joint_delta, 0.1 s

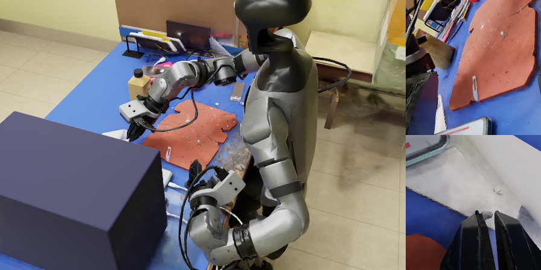R joints -68 -9 41 12 19 70 17, 357 67 31, 44 45 -78, 86 -45 23, 5. L joints 29 42 20 -1 -30 -78 -74, 112 159 85, 36 -92 -14, -58 -11 -81, 56. Camera -111 747 783, 26 -68 -68, -93 -36 0

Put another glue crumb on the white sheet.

R515586413610455442406498 L500500500500500500500499
